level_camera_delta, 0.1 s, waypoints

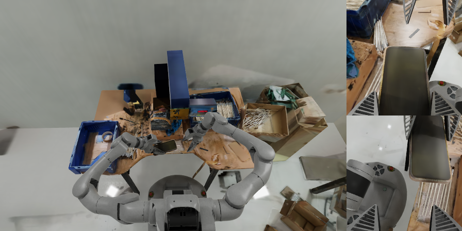R 85 1253 601, -42 90 -10, -33 -5 94, 77. L -88 1277 595, 61 76 21, 32 0 -95, 80. Camera 1445, 0 83 56, 100 0 0

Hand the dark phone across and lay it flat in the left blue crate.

R521508502502492498485 L456495504500492500494
